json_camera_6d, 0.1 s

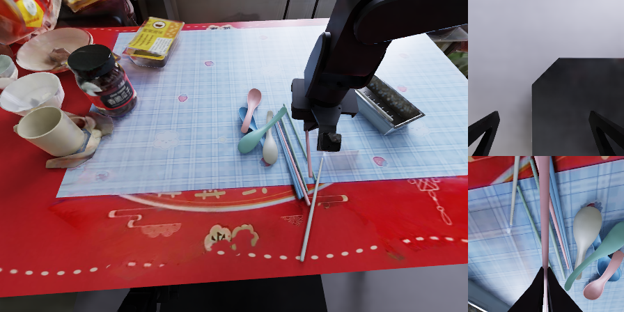R 149 -61 421, 2 43 90, -99 -9 7, 3. L -242 408 696, 0 16 99, 100 -1 0, 99. Base. Camera 422, -1 -50 -86
{"right": {"position": [0.149, -0.061, 0.421], "rotation": [-0.113, 0.896, -0.430, -0.993, -0.094, 0.065], "gripper": 0.003}, "left": {"position": [-0.242, 0.408, 0.696], "rotation": [-0.012, -0.987, 0.163, 1.000, -0.012, 0.000], "gripper": 0.099}, "base": [0.000, 0.000, 0.000]}

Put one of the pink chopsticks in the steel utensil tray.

{"right": {"position": [0.149, -0.063, 0.423], "rotation": [-0.062, 0.893, -0.445, -0.998, -0.050, 0.039], "gripper": 0.000}, "left": {"position": [-0.241, 0.408, 0.696], "rotation": [-0.011, -0.987, 0.161, 1.000, -0.011, -0.001], "gripper": 0.099}, "base": [0.000, 0.000, 0.001]}
